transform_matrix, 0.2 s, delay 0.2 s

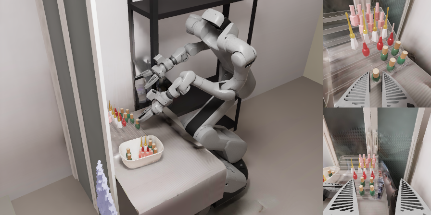R 344 -264 223, 94 -2 -35, -3 -100 -2, 119. L 452 -97 85, 59 -39 -70, -56 -83 0, 32. Camera 1243 1311 1272, -46 -69 -56, -83 56 0
right matrix: 0.348 -0.028 0.937 0.344 -0.031 -0.999 -0.018 -0.264 0.937 -0.022 -0.349 0.223; gripper: 0.119
left matrix: 0.583 -0.558 0.591 0.452 -0.395 -0.830 -0.394 -0.097 0.710 -0.004 -0.704 0.085; gripper: 0.032

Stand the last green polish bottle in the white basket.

left matrix: 0.582 -0.560 0.589 0.463 -0.396 -0.828 -0.397 -0.105 0.710 -0.002 -0.704 0.074; gripper: 0.009
